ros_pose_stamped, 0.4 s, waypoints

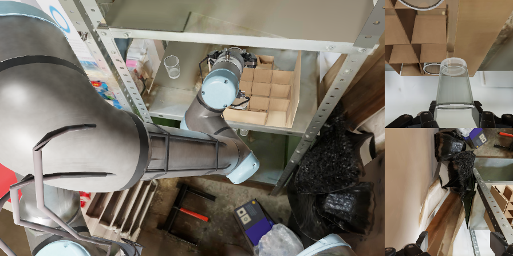R 376 -370 425, 50 0 -87, 0 100 0, 87. L 661 51 163, 87 -1 -50, 1 100 0, 53. Camera 72 -1 751, 46 19 -87, 20 -97 -11
right_pose: {position: {x: 0.3762, y: -0.3697, z: 0.4252}, orientation: {x: 0.001, y: 0.966, z: 0.000, w: 0.258}}
right_gripper: {position: 0.0869}
left_pose: {position: {x: 0.6615, y: 0.0506, z: 0.1634}, orientation: {x: 0.007, y: 0.866, z: -0.002, w: 0.500}}
left_gripper: {position: 0.0532}

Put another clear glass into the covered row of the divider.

right_gripper: {position: 0.0876}
left_pose: {position: {x: 0.6607, y: 0.0336, z: 0.1636}, orientation: {x: 0.006, y: 0.865, z: -0.002, w: 0.501}}
left_gripper: {position: 0.0136}
